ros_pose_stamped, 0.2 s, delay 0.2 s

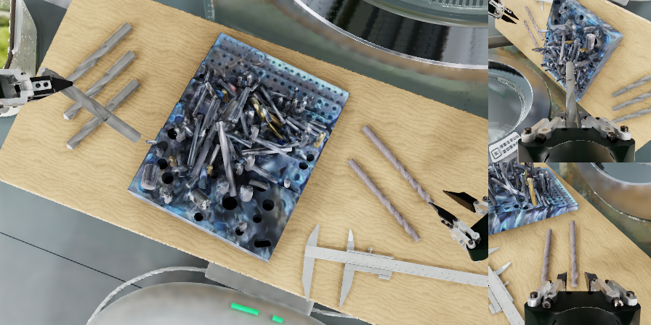R 436 -194 298, 36 61 -71, 86 -52 0, 27. L 358 320 521, 55 -46 -70, -28 69 -67, 16. Camera 202 34 1221, 20 7 -98, 34 -94 0
right_pose: {position: {x: 0.4363, y: -0.1938, z: 0.2981}, orientation: {x: -0.804, y: -0.455, z: -0.333, w: 0.188}}
right_gripper: {position: 0.0270}
left_pose: {position: {x: 0.3576, y: 0.3195, z: 0.5213}, orientation: {x: -0.237, y: 0.890, z: -0.319, w: 0.223}}
left_gripper: {position: 0.0157}

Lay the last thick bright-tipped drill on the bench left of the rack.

right_pose: {position: {x: 0.4364, y: -0.1938, z: 0.2982}, orientation: {x: -0.804, y: -0.455, z: -0.333, w: 0.188}}
right_gripper: {position: 0.0267}
left_pose: {position: {x: 0.3560, y: 0.3217, z: 0.5220}, orientation: {x: -0.648, y: 0.658, z: -0.382, w: 0.036}}
left_gripper: {position: 0.0000}
